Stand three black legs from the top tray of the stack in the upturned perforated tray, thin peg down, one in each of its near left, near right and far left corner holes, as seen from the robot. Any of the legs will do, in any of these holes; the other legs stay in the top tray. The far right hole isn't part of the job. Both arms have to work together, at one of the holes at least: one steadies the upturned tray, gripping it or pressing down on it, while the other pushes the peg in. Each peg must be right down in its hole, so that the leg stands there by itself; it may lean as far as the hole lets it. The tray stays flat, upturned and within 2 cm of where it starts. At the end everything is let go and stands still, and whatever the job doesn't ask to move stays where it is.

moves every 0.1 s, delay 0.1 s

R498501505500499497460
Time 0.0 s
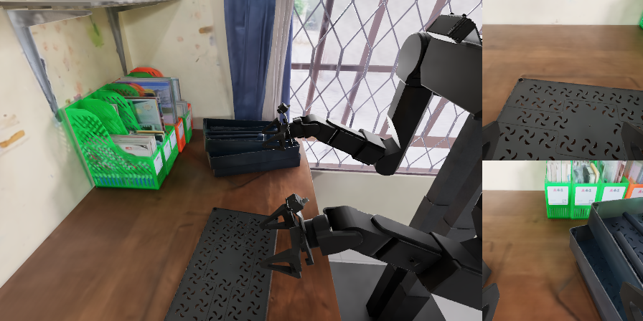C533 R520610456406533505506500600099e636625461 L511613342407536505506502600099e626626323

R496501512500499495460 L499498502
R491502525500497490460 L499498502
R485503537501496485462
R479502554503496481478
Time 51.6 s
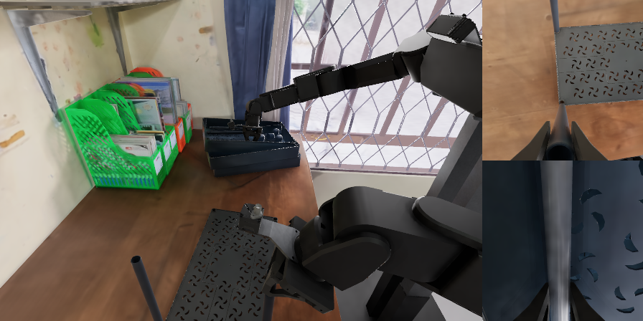C533 R511641488493593463481535592016e586566513 L511589304451586513527501596017e599546255

L499502501
L498504501
L497505501
L498506501
L499506501
L501506500
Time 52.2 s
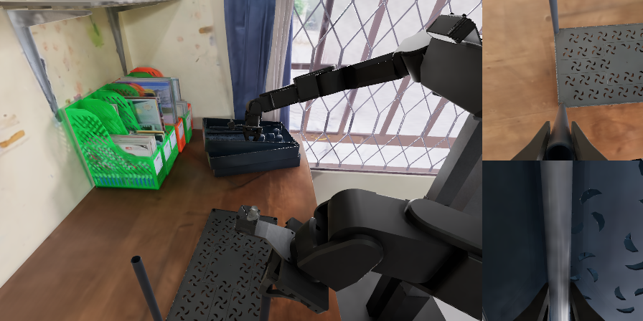C533 R511641488493593463481535592016e586566513 L509590305450586513527501596017e598547256

L501507500
L501507500
L501509500
L502510500
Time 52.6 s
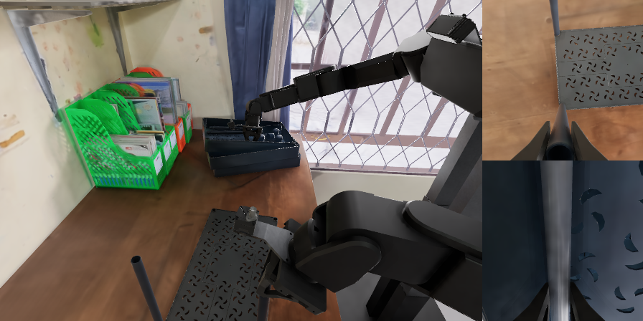C533 R511641488493593463481535592016e586566513 L509591305449585513527501596017e598547256

L503512500
L504513500
L503510500
L503508500
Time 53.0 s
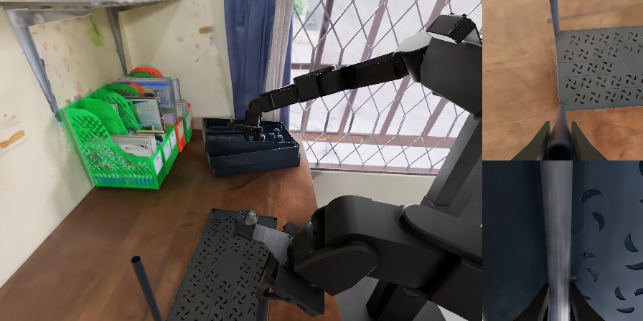C533 R511641488493593463481535592016e586566513 L508592305449585513527501596017e598547256

L504508500
L503508500
L503508500
L504508500
L504508500
L503508500
L504508500
L504507500
L504507500
L503507500
L503507500
L503505500
L503503500
L503497500
L504491501
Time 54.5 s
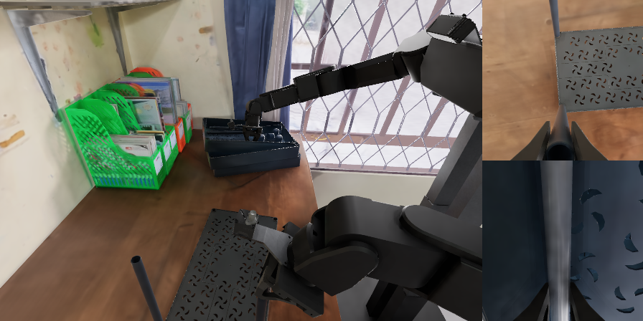C533 R511641488493593463481535592016e586566513 L508592305449585513527501596017e598547256

L504484501
L504477502
L504474503
L502472503
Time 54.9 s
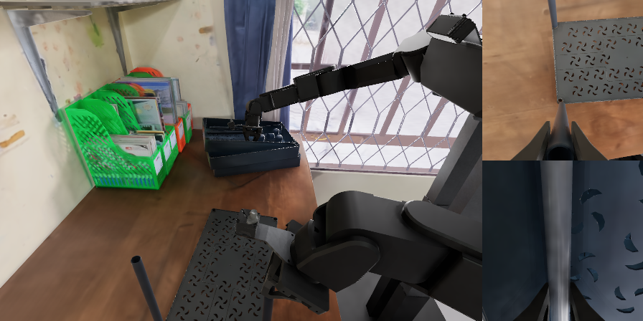C533 R511641488493593463481535592016e586566513 L511592306453587513527500596017e598547256

L500475502501501503490
L499479500501500503490
L499484497500499503490
L499486498500500503490
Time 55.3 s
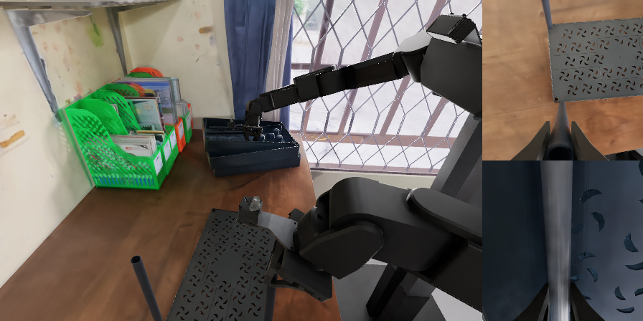C533 R511641488493593463481535592016e586566513 L512589307454588514528499596017e598547256

L498489497500500503490
L497491496500500503490
L497496495
L497499495
L497500495
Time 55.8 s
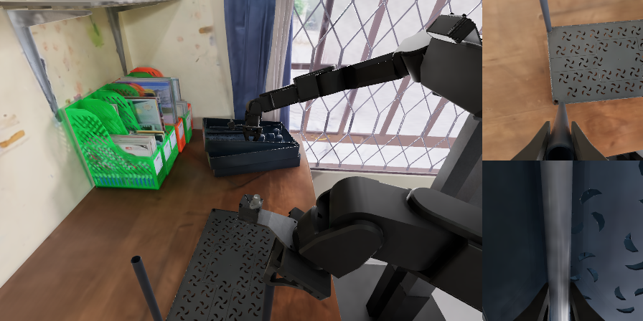C533 R511641488493593463481535592016e586566513 L511588307452586515529499596017e598547256

L498502494
L499500495
L499498494
L499496495
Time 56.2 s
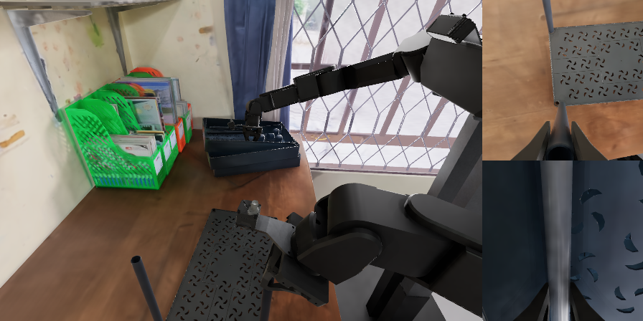C533 R511641488493593463481535592016e586566513 L510590307452586515528499596017e598547256

L500496495
L500496495
L500496495
L500497498
L500497499
L500497499
L500497499
L499497499
L499498499
L500498499
hold
L500500498
L500500497
L500500497
L500501497
L500502496
L500502494
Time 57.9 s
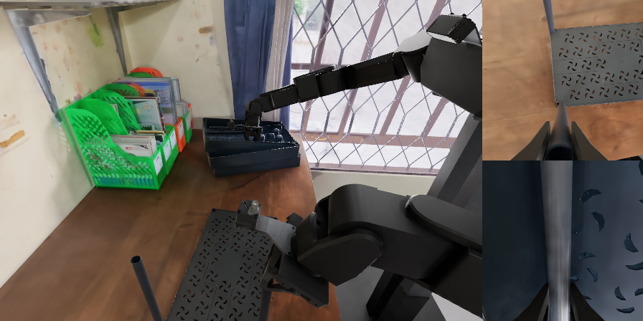C533 R511641488493593463481535592016e586566513 L510589306451586515529500596017e598547256

L501503494
L501504495
L501504498
L501503499
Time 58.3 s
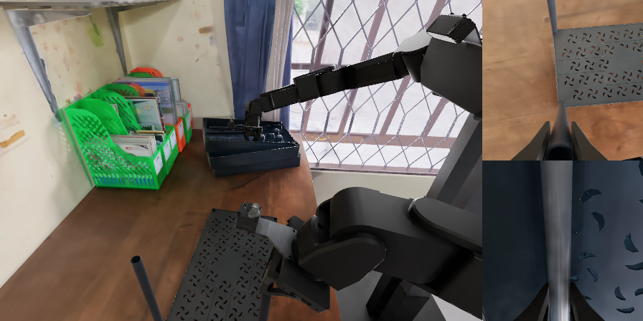C533 R511641488493593463481535592016e586566513 L510589305450586514528501596017e599546255

L501503499
L501503499
L501503499
hold
hold
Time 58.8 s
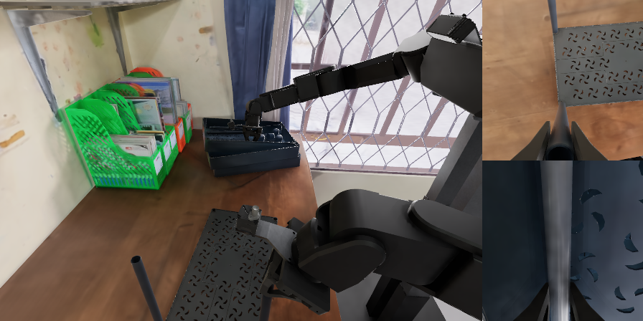C533 R511641488493593463481535592016e586566513 L510590305451586514528500596017e599546255

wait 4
L501502499
L501503499
L501504498
L500503499
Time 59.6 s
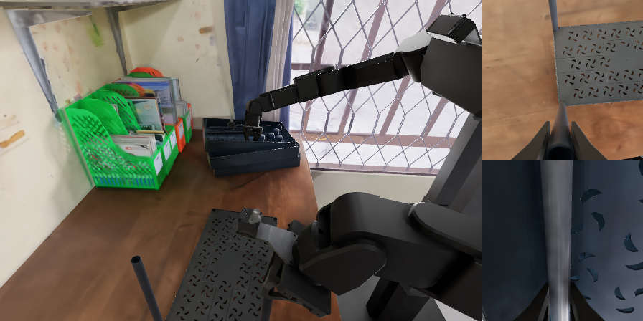C533 R511641488493593463481535592016e586566513 L510591304451586514528500596017e599546255

L501503499
hold
hold
hold
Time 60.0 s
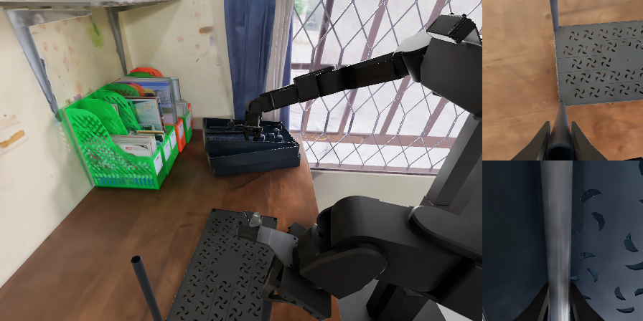C533 R511641488493593463481535592016e586566513 L510592304451586514528500596017e600546255

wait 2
L500501501
L500502501
L500503501
L500504502
L500505501
L500506501
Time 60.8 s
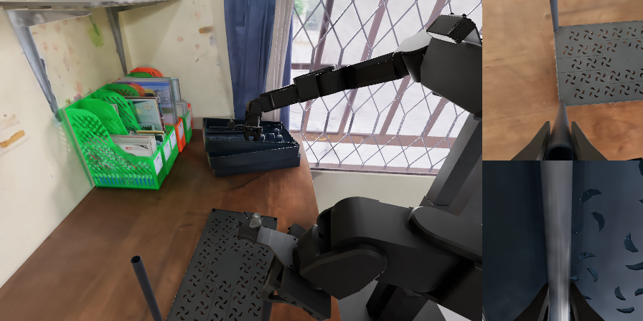C533 R511641488493593463481535592016e586566513 L510592304450586514528500596017e600546255

L501507501
L500507501
L500505501
L500504501
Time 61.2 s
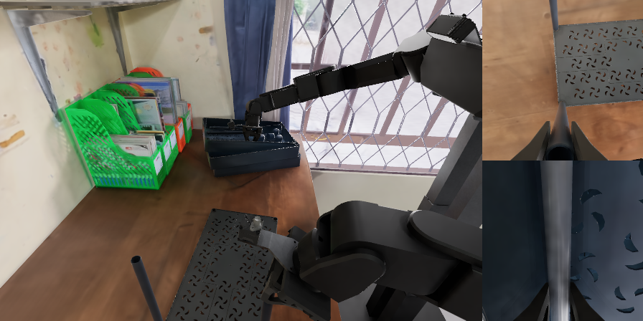C533 R511641488493593463481535592016e586566513 L510593304451586514528500596017e600546255

L500503502
L500503502
L500503502
L500503502
L500502501
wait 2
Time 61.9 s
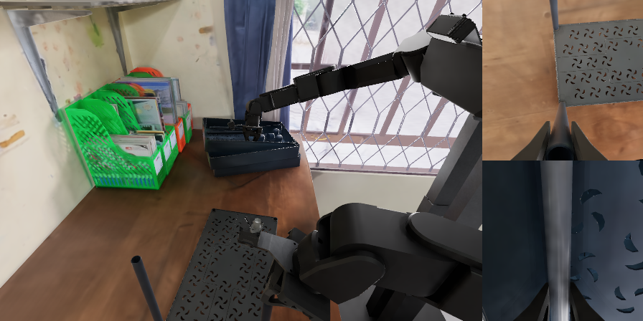C533 R511641488493593463481535592016e586566514 L511594304451586514528500596017e600546255

hold
R500494501 L499501500
R501489502 L500502499
R501474505 L500505499
R502461508 L500508500
R500445510499500503490 L500509500
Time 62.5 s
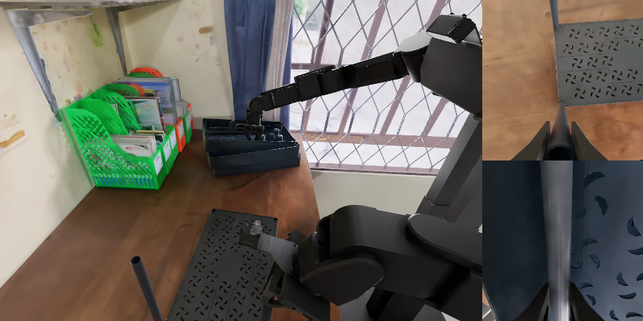C533 R513638489497593464482535592016e588564515 L511595303451586514528500596017e600547255

R497435507499500505490 L500508500
R499438492500500511490 L500506501
R501444478499501515490 L500505501
R508453456500500520490 L500505501500500500531
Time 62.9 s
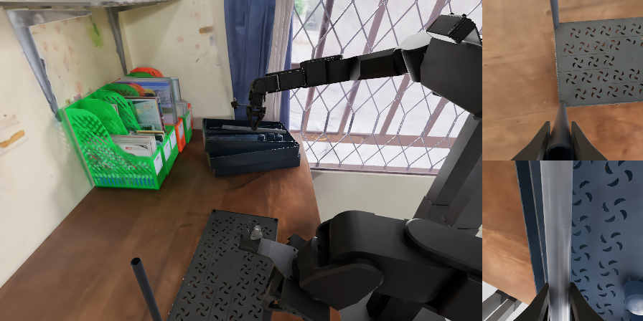C533 R514616491486593466483532593016e596556522 L511597303450586514527501596017e600547255

R509458442500501524490 L500505501500500500531
R517464431501498525490 L502503502501500499525
R519469429501499525490 L500497502501500500506
R519469428501500526490 L505486501
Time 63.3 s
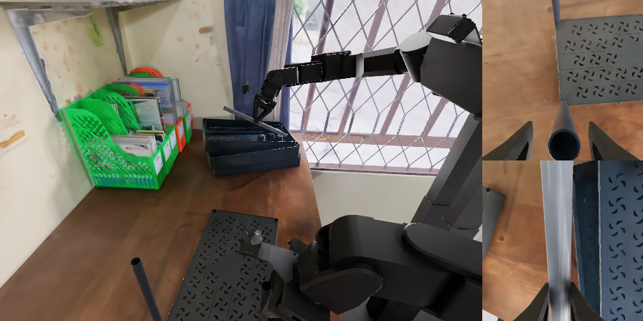C533 R515601471450582471482523596016e602555525 L511598302451586513527501596045e601546255

R519470427501500526490 L510476499
R520483421500498525490 L517461498500501503500
R520495418499498525490 L522447490499500504500
R524516421499499522490e466563455 L521453497499503505500
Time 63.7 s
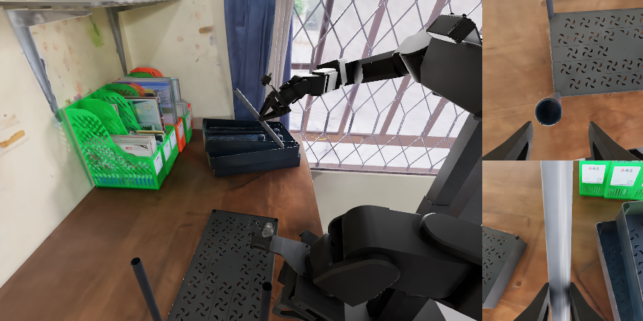C533 R517591448418554481484510598016e595567517 L518591302454588515528498596045e604542254

R523524423499499522490e469568444 L516463508500506506500
R522532425498501521490 L511490528503511505500
R518533429501502522490 L505507540503514506500
R513536438502503518490 L503527550504516504460
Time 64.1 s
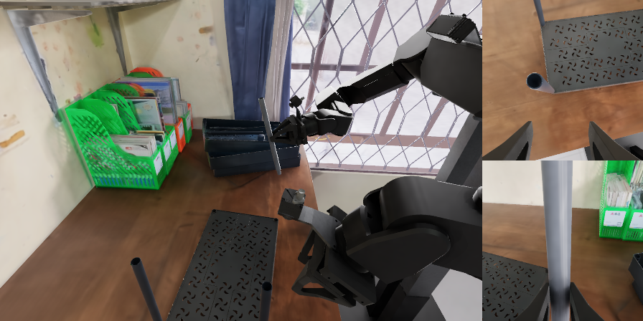C533 R524596419403517484485504599016e586591495 L522584307449584520537500593045e607539253

R511536448503504515490e516555440 L502542561505519503460
R507530465503504510490e525544458 L503548565506520502469
R505532479501504503490 L501544561506519503490e473551516
R499517491501503502490 L498543555505518503500e475551520
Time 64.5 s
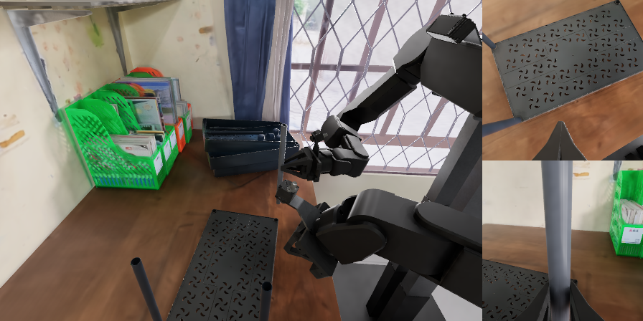C533 R530607401401501486486500599016e589608476 L522602331453580538562500578000e598553257

R497511497 L497543557507517502500
R499506497e513509495 L493540554506516504500
R501507498e515510496 L495543553505516503500
R501505502 L495543554505516503500
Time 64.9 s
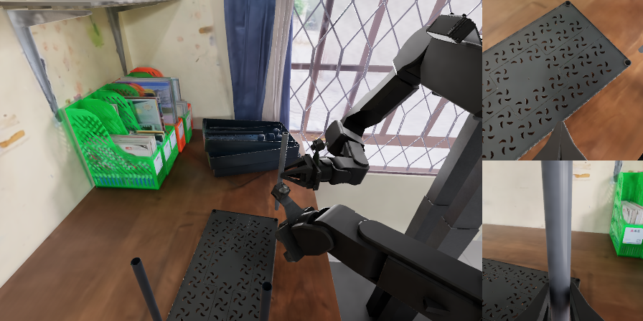C533 R529609400401500487487499599016e592611473 L521617351460574554579498562000e589569265

R498502501 L494542554505516504500
R498499501 L494542547504514503500
L491540540503512502500
L489536525501507502500e486523529
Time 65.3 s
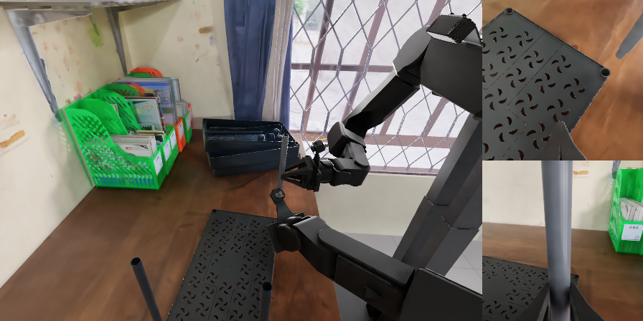C533 R529610400401500488488499599016e594612473 L522638373473568568592499538000e580583279

L489534515501503502500e492520524
Re507504498 L493526507
Re507504498 L496524500
R500503501 L498515499
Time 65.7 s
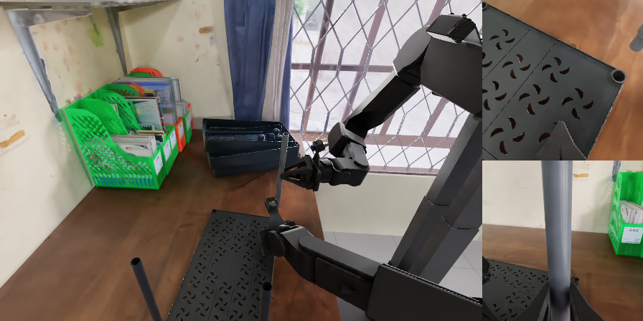C533 R529610400401500488488499599016e595613473 L519649376473567569593501536000e576589287

L500510503
L501507504
L502508503
L502508503
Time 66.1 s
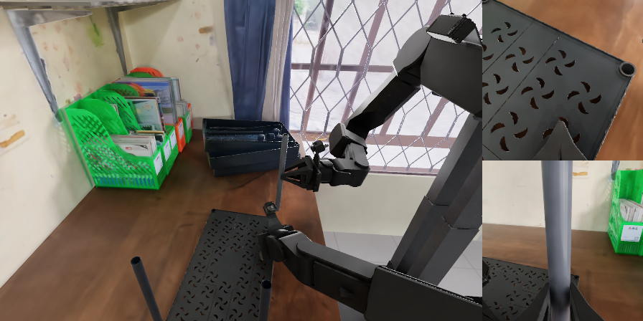C533 R529610400401500489489499599016e596613473 L518650377472565570593502536000e576590287

L503508502
L503508503
L503508502
L503507502
L503507502
L503507502
L503507502
L503507502
L503508502
L503507503
L503508502
L503507502
R501501499 L503508502
R500501498 L503507502
R500502496 L503508502
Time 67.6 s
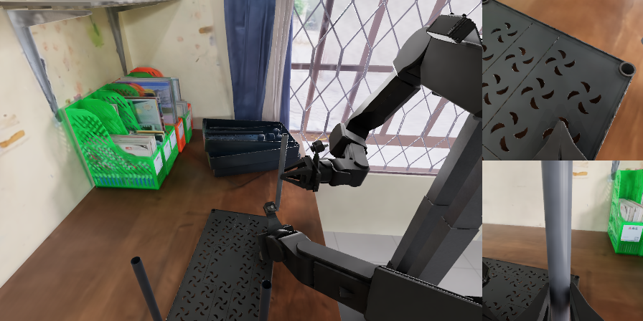C533 R529610400401500489489499599015e596614472 L518650377472565570593502536000e576590287

R499503495 L503507502
R499505494 L503507502
R498506493 L503507502
R498506494 L503508502
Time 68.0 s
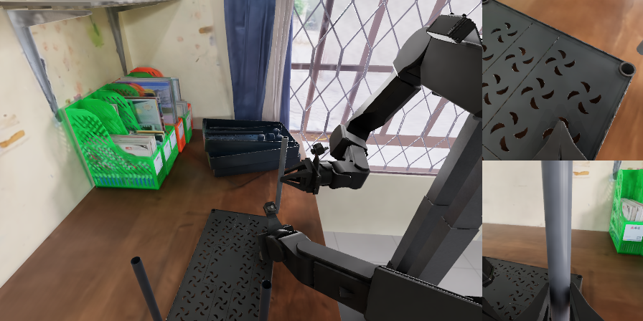C533 R529611398401500488488499599015e596614470 L518650377472565570593502536000e576590287

R498505495 L503507503
R499504497 L503508502
R499504498 L503507502
R500502499 L503507502
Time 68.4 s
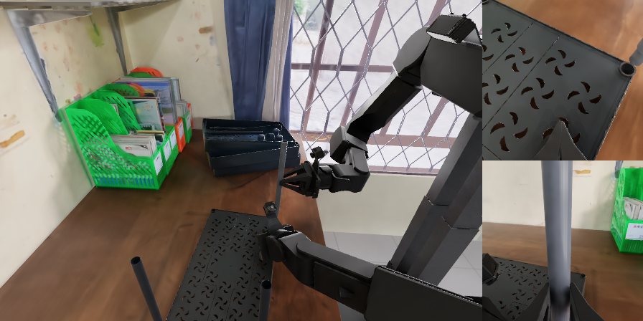C533 R528613396401500488488499599015e596615468 L518650377472565570593502536000e576590287

L503507502
L503507503
L503507502
L503507502
L503507502
L503507502
L503507502
L503507503
L503507502
L503507502
L503507502
L503507502
R500501499 L503507503
L503507503
R499501499 L503507502
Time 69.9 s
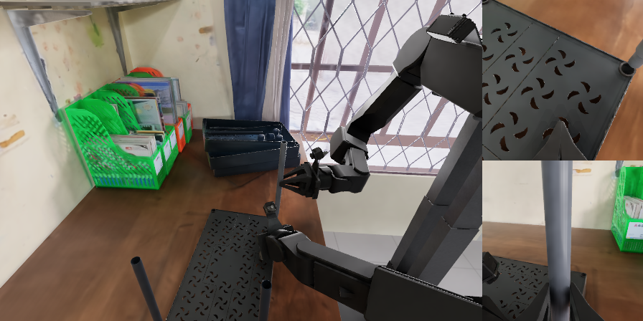C533 R528613396401500488488499599016e596615468 L518650377472565570593502536000e576590287

R498502498 L503508502
R498503498 L503508502
R498502498 L502507502
R498502499 L503507503
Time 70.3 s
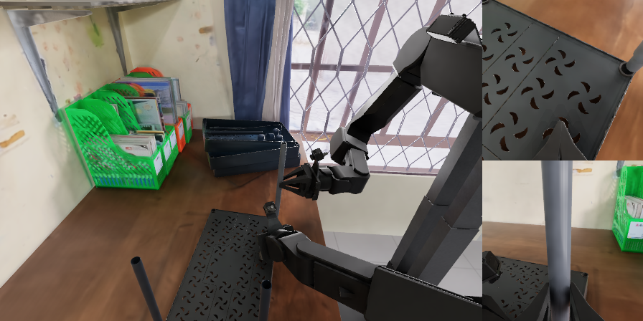C533 R528614395401500488488499599016e596615467 L518650377472565570593502536000e576590287

R498501499 L503507503
R498501500 L503508502
R498501501 L503508502
R498501501 L503507502
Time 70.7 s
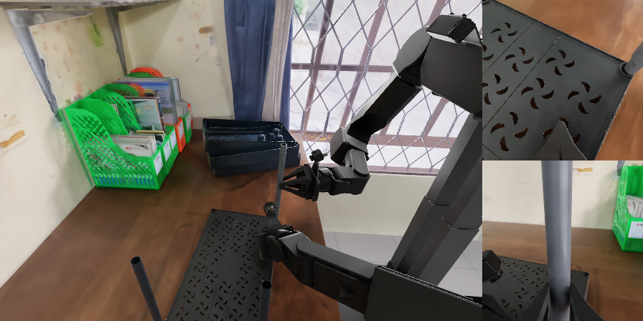C533 R528614395401500488488499599016e596615467 L518650377472565570593502536000e576590287

L503507502
L502507502
L503507503
L503508502
L503507502
L503508502
L503507502
L503508502
L503508502
L502507502
R500501500 L503508502
R501502500 L503507502
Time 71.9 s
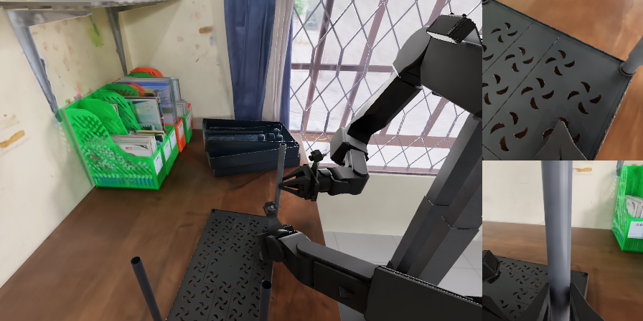C533 R527614395401500489489499599016e596616467 L518650377472565570593502536000e576590287

R501504500 L503507502
R500505501 L503507502
R499507501 L503508502
R500507501 L503508502
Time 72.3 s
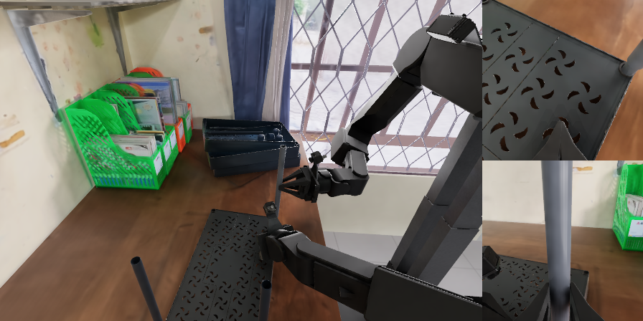C533 R527616395401500488488499599016e597616467 L518650377472565570593502536000e576590287

R500504501 L503507502
L503508502
L503507502
L503508502
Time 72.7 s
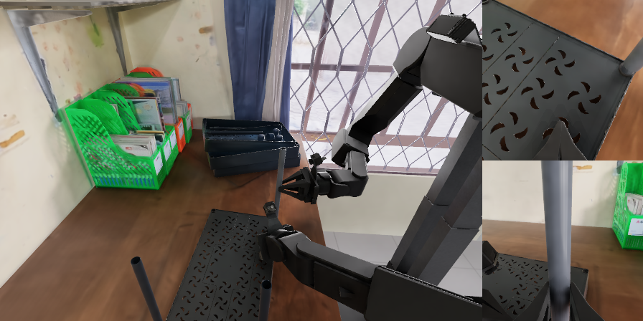C533 R527617395401500489489499599015e598616467 L518650377472565570593502536000e576590287

L503507502
L503508502
L503508502
L503508502
L502507502
L503507502
L503507502
L503507503
L503507502
R500501500 L503507502
R500502500 L503508502
R500505500 L503507503
R500508500 L503507502
R500509500 L503507503
R501508500 L503507503
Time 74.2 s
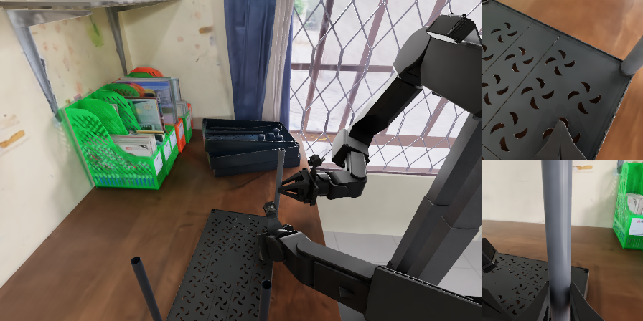C533 R527619395401500488488499599015e598617467 L518650377472565570593502536000e576590287

R501504500 L503507503
R501503500 L503507502
R501502500500500500532 L503507503
R501502500500500500532 L503507502
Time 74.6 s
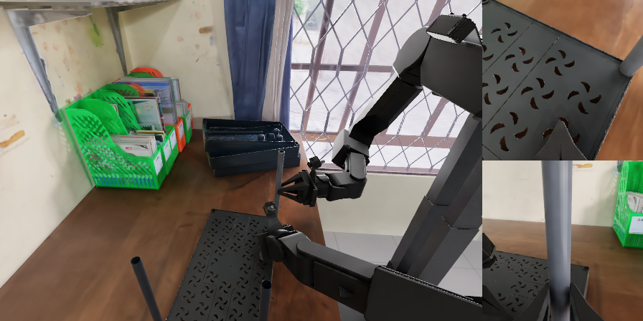C533 R527620395401500488488499599020e599617466 L518650377472565570593502536000e576590287

R506501501500500500526 L503503502
R512501501500500499506 L503500503
R525497502 L503492502
R536490502 L503486501
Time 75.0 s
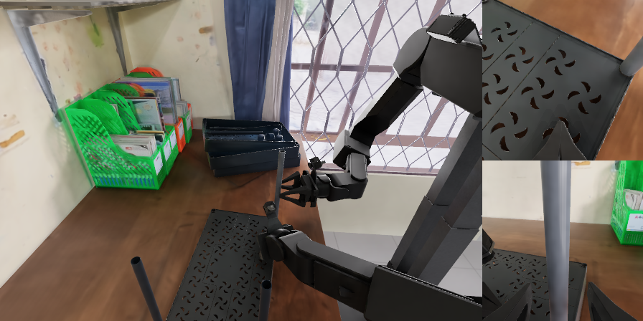C533 R530619396400500491491499600045e601618467 L518650377472567569593501536000e576589287

R543492501 L503475495500500500540
R543493503e529507509 L503465492502500501540
R532493501e526506506 L501462482501500503536
R522498502 L499462476500499503516
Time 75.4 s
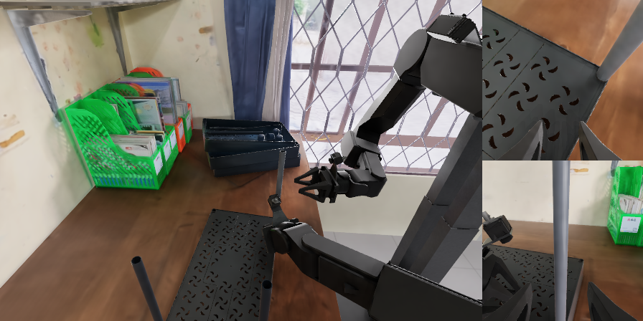C533 R545618396401501489489500599045e607620468 L523643376476568569594498534041e578587284

R509495503 L499468483
R503495503 L498475490501500503500
R502496502 L497484495
R502496501e506501503 L496488496
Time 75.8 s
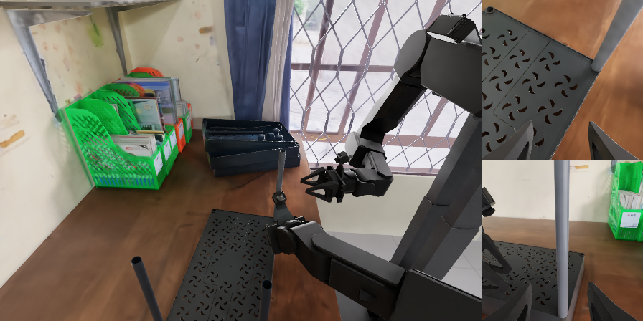C533 R546617397401501489489500599045e611620469 L524637372476568569594499534045e580583279

R502496501e506501503 L495490496
R503498503 L494490496
R501498502 L494490496
R500498501 L496493496
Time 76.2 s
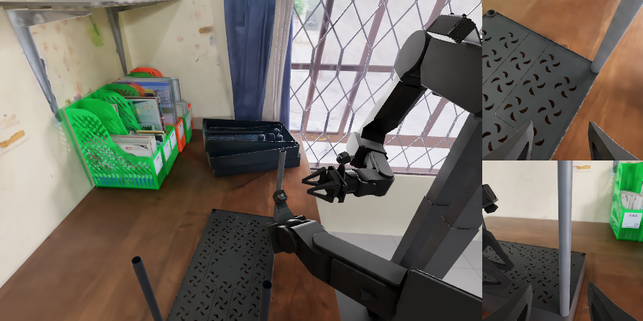C533 R547617396401501488488500599045e612621469 L524636371475568569594499534045e580583278

L497495499
L497496500
L498497501
L499498500
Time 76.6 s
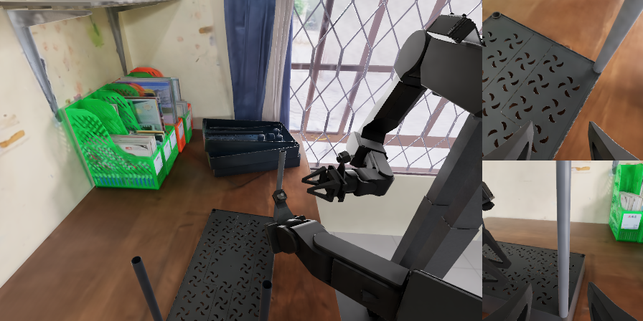C533 R547617397401500488488499599045e612621469 L523635371474567569594500535045e580582278

hold
hold
hold
hold
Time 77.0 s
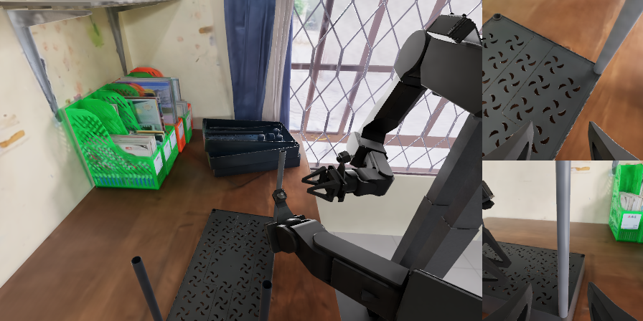C533 R547617397401500488488499599045e612621469 L523635371474567569594500535045e580582278

hold
hold
hold
hold
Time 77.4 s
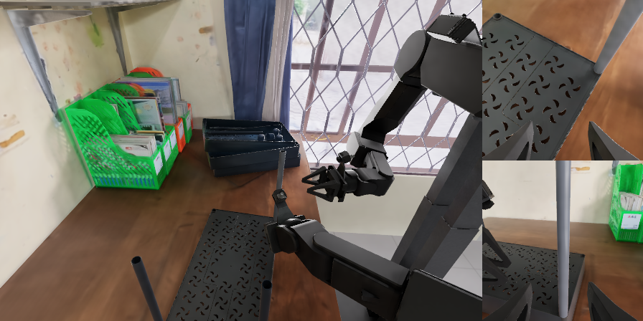C533 R547617397401500488488499599045e612621469 L523635371474567569594500535045e580582278

hold
hold
hold
hold
